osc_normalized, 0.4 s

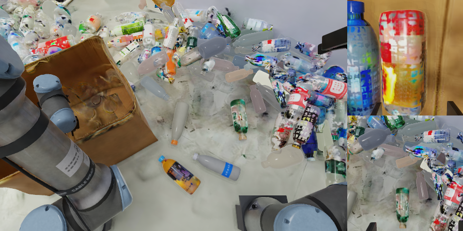R 372 -356 595, 43 0 -90, 2 -100 0, 88. L 316 479 111, -30 25 -92, 48 -80 -37, 74. Camera 74 6 937, 38 0 -92, 0 -100 0

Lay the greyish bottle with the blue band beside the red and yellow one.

[0.000, 0.000, 0.000, 0.000, 0.000, 0.000, -1.00, 0.013, -0.408, 0.564, -0.132, -0.055, 0.056, -1.00]
